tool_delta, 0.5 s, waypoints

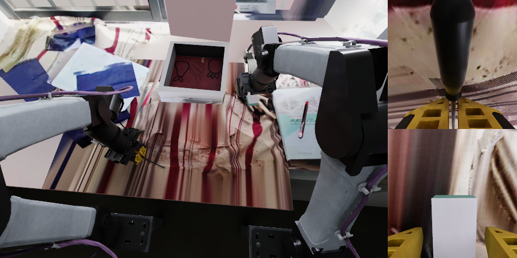R 171 558 395, -3 95 31, 100 0 10, 51. L -187 558 164, 29 95 -13, 42 0 91, 3. Camera 571, -4 91 41, 100 4 0

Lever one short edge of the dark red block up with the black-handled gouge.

R510501469500502499501 L483499458498505513497
